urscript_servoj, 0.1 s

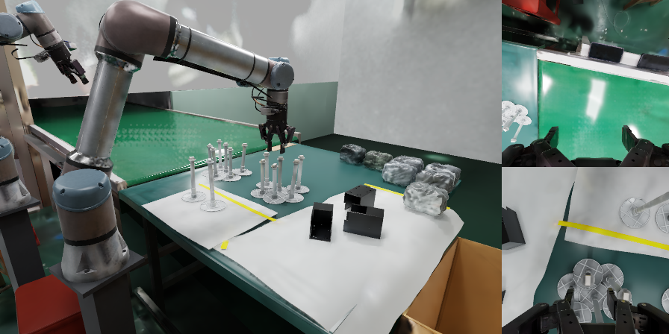R joints 64 -68 85 -106 -90 -25, 628 -462 196, -1 0 -100, 0 100 0, 49. L joints 72 -126 113 -103 -81 -16, 376 364 423, 47 1 -88, 0 100 1, 88. Camera -303 -982 489, 78 53 -32, 56 -83 0
servoj([1.1170, -1.1885, 1.4767, -1.8463, -1.5706, -0.4409]) # right
rq_move(113) # right
servoj([1.2609, -2.1969, 1.9718, -1.7977, -1.4174, -0.2724]) # left
rq_move(0) # left

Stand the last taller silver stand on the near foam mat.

servoj([1.0784, -1.0043, 1.2460, -1.7993, -1.5707, -0.4795]) # right
rq_move(115) # right
